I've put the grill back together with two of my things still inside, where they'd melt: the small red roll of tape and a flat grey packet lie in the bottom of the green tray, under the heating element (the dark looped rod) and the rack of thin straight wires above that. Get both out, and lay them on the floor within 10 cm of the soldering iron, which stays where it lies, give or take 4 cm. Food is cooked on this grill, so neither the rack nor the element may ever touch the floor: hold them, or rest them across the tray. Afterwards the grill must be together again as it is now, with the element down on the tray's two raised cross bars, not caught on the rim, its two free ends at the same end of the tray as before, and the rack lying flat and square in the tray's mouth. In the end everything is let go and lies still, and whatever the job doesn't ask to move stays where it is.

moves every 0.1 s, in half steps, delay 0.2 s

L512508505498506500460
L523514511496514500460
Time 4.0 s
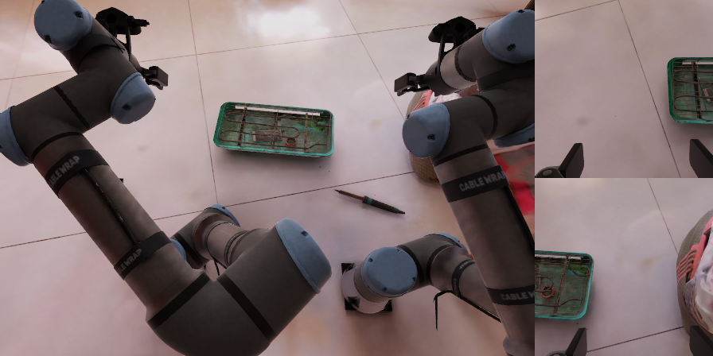C561 R597641390500587550600500498088 L428641393500587549600502496087

L554534525490530501460
L581550539486546501490
L607566552480562503464
L624576559478572505479
L636582564477578509489
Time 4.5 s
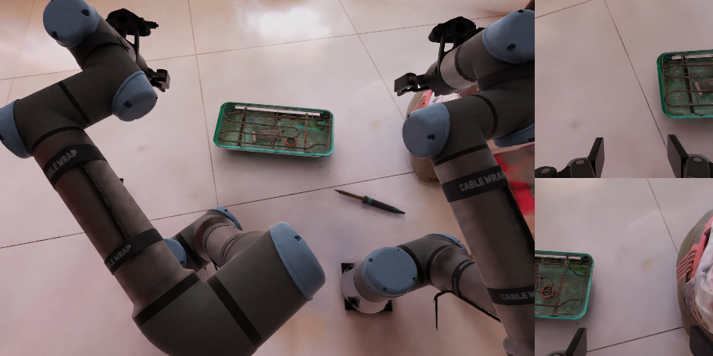C561 R597641390500587550600500498088 L435645397507589545598501483047

L640584566477582511489
L644588567477582513500
L646588569477584513500
L646588569479584515500
L646588569481584517500
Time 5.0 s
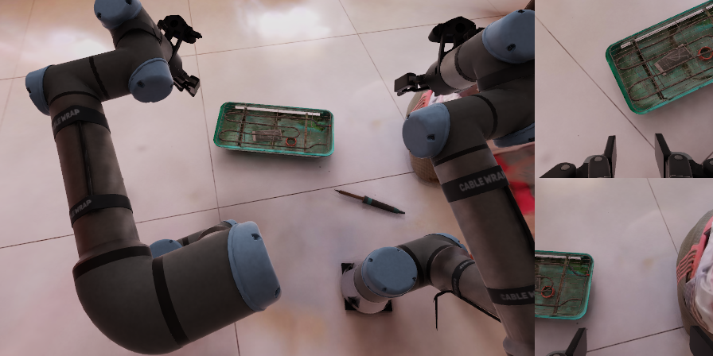C561 R597641390500587550600500498088 L456658406517594528583501444036

L646590569483584519500
L644590569483584521500
L644592569485584523500
L642596569487582523500
L640602568489582525500
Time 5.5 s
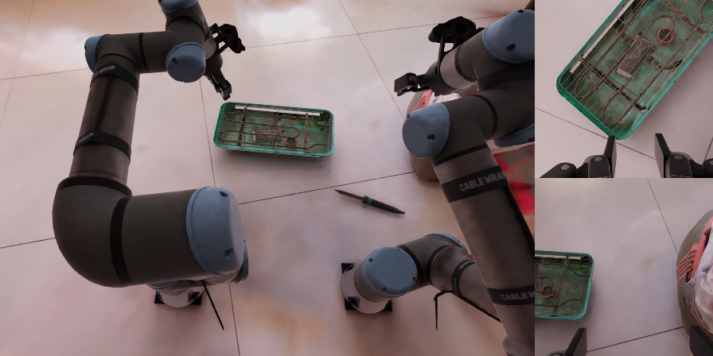C561 R597641390500587550600500498088 L477671417517598511551501414036

L638608568491580525500
L632614564495576522500
L624620561497572522500
L605622550497560518500
L587624543499550516500
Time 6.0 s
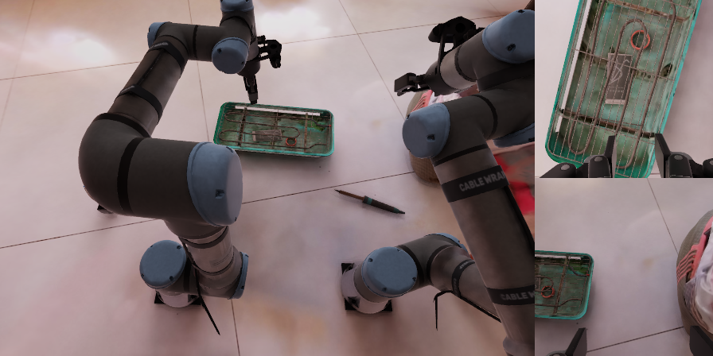C561 R597641390500587550600500498088 L497687427507600501512500401036

L560608530499534512500
L539590520500522508500
L523562511500512504500
L512540505500508502500
L506522502
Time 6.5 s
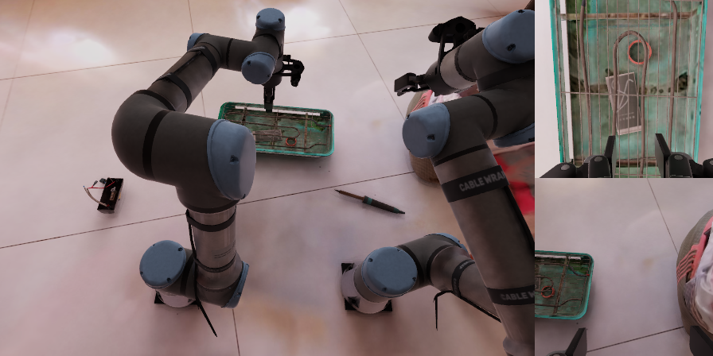C561 R597641390500587550600500498088 L508703432500600500492500400036

L504512502
L502506500
L500504500
hold
hold
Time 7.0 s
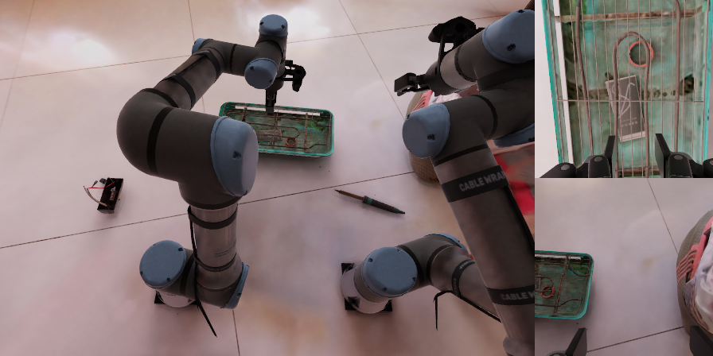C561 R597641390500587550600500498088 L508705432500600500490500401036

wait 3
L500518502
L500538502
L500574504
L500606504
L500610504
L500606502
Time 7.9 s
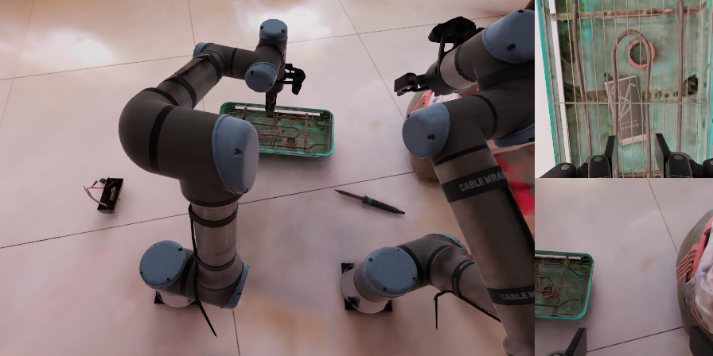C561 R597641390500587550600500498088 L508713433500600500490500401036

L500582500
L500562500
L500546500
L500536500
L500524500
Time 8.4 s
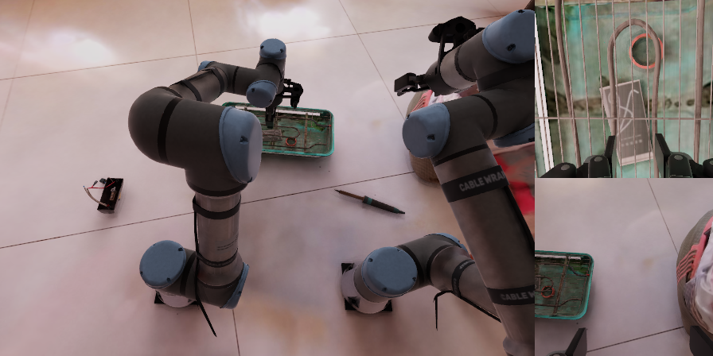C561 R597641390500587550600500498088 L508725433500600500490500401036

L500516500
L500508500
L500504500
hold
hold
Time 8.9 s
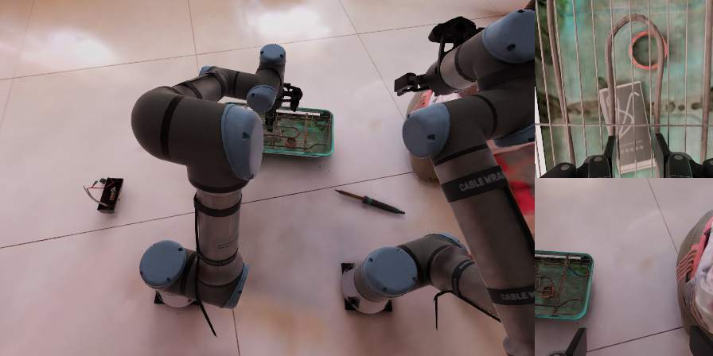C561 R597641390500587550600500498088 L508728433500600500490500401036

hold
hold
L500500500500498500464
L500500500500498500464
L500500500500498500464
hold
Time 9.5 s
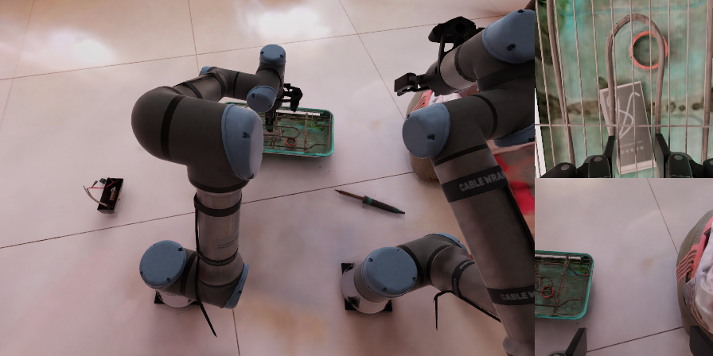C561 R597641390500587550600500498088 L508728433500600500490500401035

L500500500500500500468
L500500500500500500468
L500500500500500500468
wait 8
R488508507498506500477 L500486500
R477514511496514500477 L500472500
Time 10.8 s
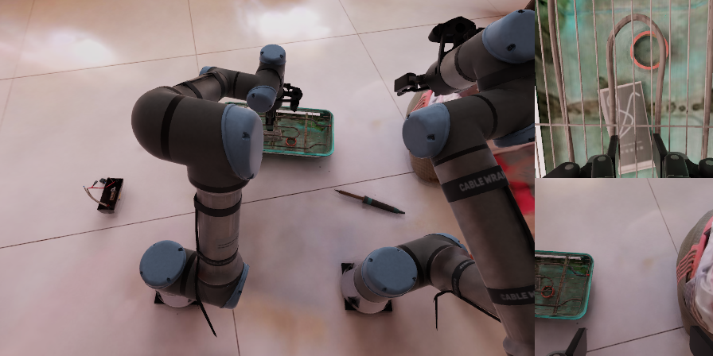C561 R597641390500587550600500498088 L508728433500600500491500400031

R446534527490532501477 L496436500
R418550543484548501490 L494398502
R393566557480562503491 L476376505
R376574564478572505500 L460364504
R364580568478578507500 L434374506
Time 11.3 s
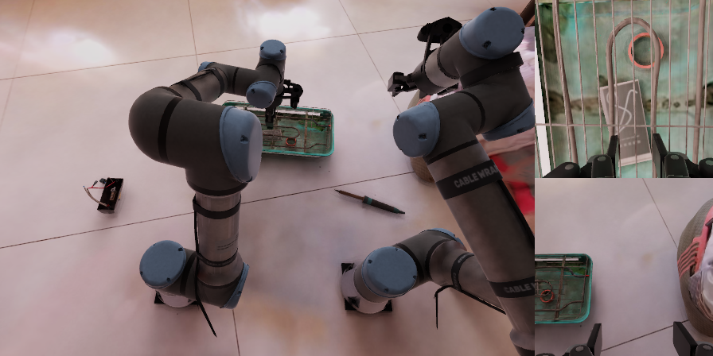C561 R590645393507589545599501484065 L508721433500600499491499400031

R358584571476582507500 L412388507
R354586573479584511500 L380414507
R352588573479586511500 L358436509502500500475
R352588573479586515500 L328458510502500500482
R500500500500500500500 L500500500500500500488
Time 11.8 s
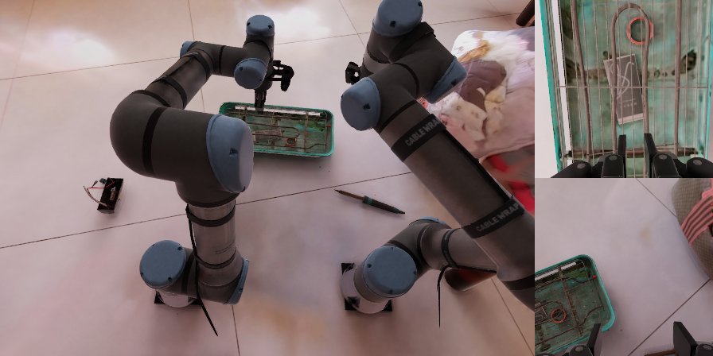C561 R570657404518594529584501445065 L496704434500600500491500400011

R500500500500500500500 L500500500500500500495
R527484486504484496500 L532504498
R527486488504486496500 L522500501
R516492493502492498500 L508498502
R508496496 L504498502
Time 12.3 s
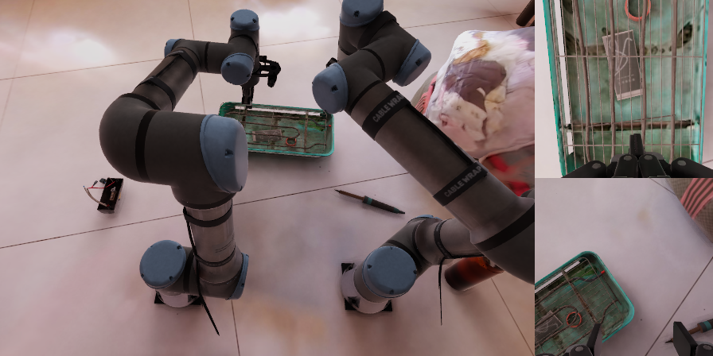C561 R564660407519595524577501436065 L490703434500600499490499400000

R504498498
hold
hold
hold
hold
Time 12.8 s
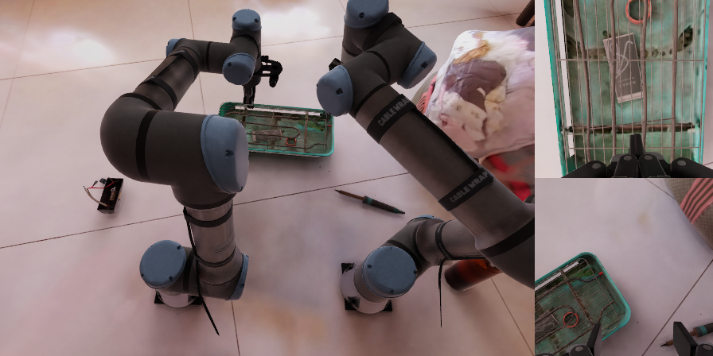C561 R565660406519595525578501438065 L491703434500600500491500400000

hold
L516504499500500500536
L534510496500500500536
L556516495500500500536
L574520493500500500535
L576520493500500500520
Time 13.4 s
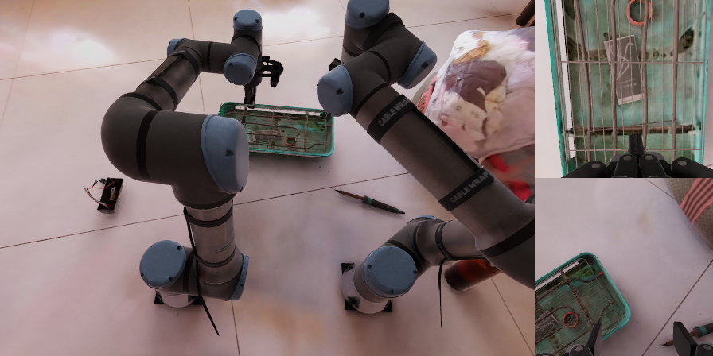C561 R565660406519595525578501438065 L493704434500600500491500400015

L574520493500500500505
L554514495
L536510496
L520506497
L510502497
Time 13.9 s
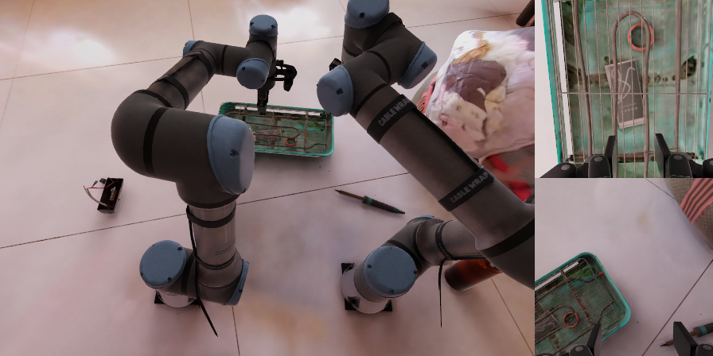C561 R565660406519595525578501438065 L503706433500600500491500400035

L504500498
hold
hold
hold
hold
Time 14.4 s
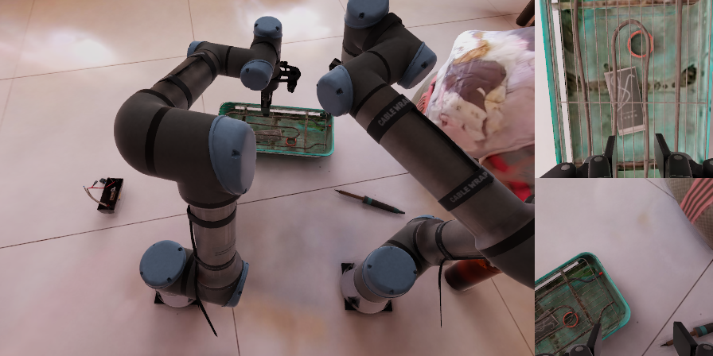C561 R565660406519595525578501438065 L505707433500600500491500400035

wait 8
L500520500
L500538500
L500574502
L500606502
L500610500
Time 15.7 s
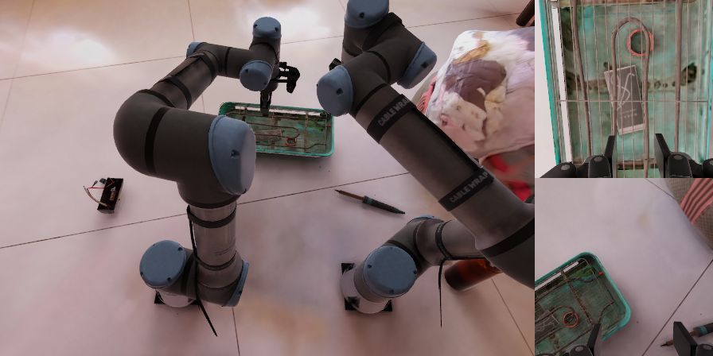C561 R565660406519595525578501438065 L504709433500600500491500400035

L500604500
L500582500
L500562500
L500546500
L500538500
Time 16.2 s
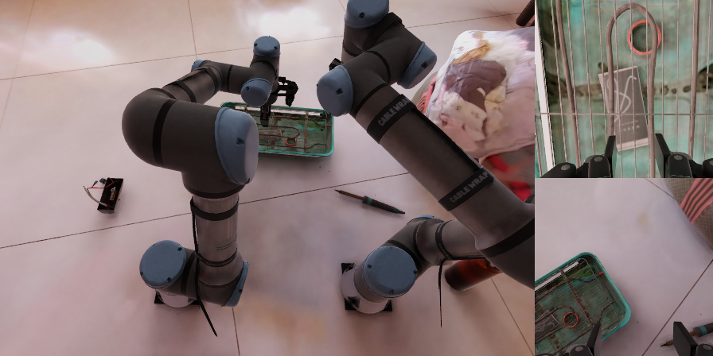C561 R565660406519595525578501438065 L504723433500600500491500400035

L500526500
L500518500
L500512500
L500508500
L500506502
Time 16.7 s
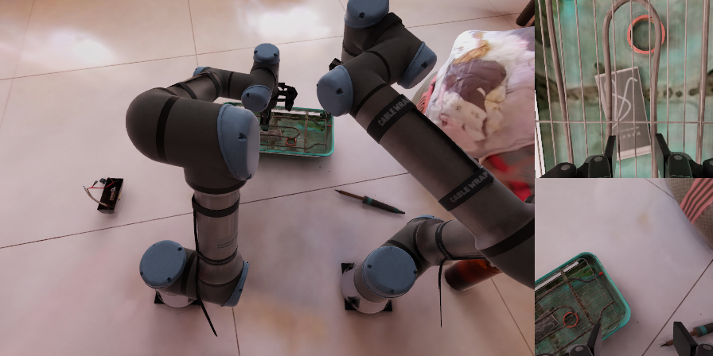C561 R565660406519595525578501438065 L504727433500600500491500400035

hold
hold
hold
hold
hold
